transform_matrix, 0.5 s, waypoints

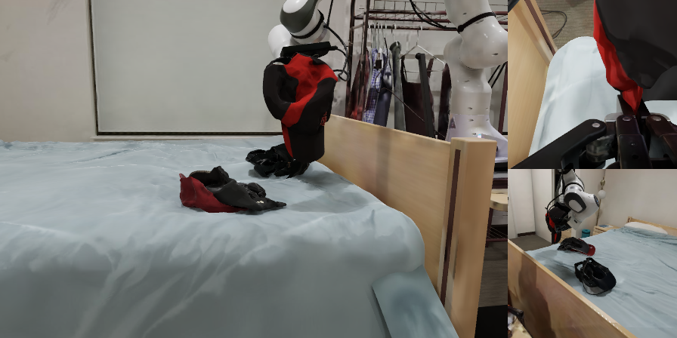R 530 128 216, -17 74 -65, 99 10 -14, 5. Camera 877 1211 304, -16 -97 -20, -99 16 0
matrix: 0.040 0.985 -0.166 0.530 0.667 0.098 0.739 0.128 0.744 -0.140 -0.653 0.216; gripper: 0.005

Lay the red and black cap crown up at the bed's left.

matrix: 0.499 0.619 -0.606 0.452 0.672 0.165 0.722 0.179 0.547 -0.767 -0.334 0.177; gripper: 0.000
